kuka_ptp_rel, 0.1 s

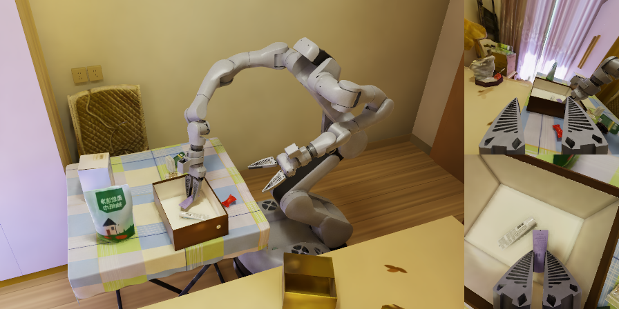R joints 37 -9 -114 -60 131 -47 -26, 578 39 43, 19 18 -97, 48 -87 -6, 26. L joints 126 -16 -8 -165 -16 24 -14, 345 247 237, 94 -3 -34, 8 -95 30, 119. Camera 910 1480 1286, -29 -77 -56, -94 35 0

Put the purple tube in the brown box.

R: PTP_REL {A1 -0.18, A2 0.06, A3 -0.07, A4 0.11, A5 -0.18, A6 0.13, A7 0.15}
R: GRIP(21.1)
